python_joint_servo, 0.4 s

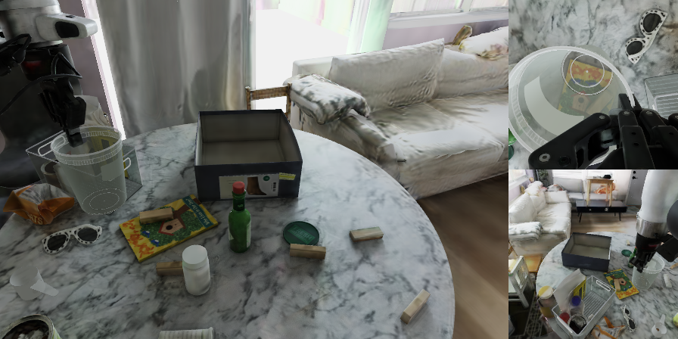R joints 7 -6 4 -127 -8 119 17, 492 66 261, -5 -13 -99, 6 99 -13, 4. Camera 243 -503 576, 68 45 -58, 57 -82 2
arm.servo_j([0.115, -0.105, 0.069, -2.214, -0.135, 2.069, 0.295])
arm.gripper.move(0.004)

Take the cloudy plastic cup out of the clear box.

arm.servo_j([0.056, -0.243, 0.013, -2.395, -0.128, 2.145, 0.342])
arm.gripper.move(0.000)
